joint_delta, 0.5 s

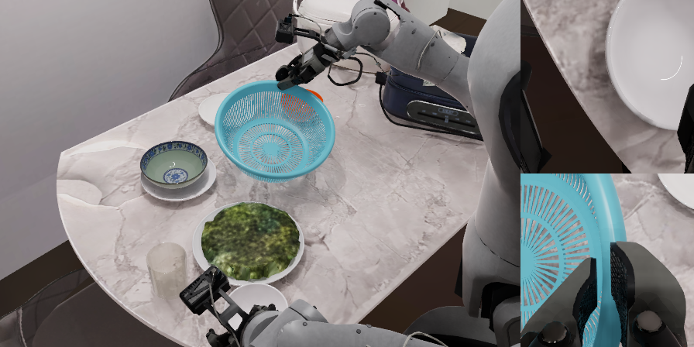R joints -73 -72 91 -109 -61 -9 69, 515 -238 185, 70 28 -65, 31 -95 -7, 7. L joints 96 -63 -109 -103 38 -35 -66, 375 341 96, 49 -45 -74, -43 -87 24, 71. Camera 158 802 875, 27 -70 -66, -93 -37 0

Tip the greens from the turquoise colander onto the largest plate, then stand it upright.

R465534576627664446499493 L500500500500500500500501
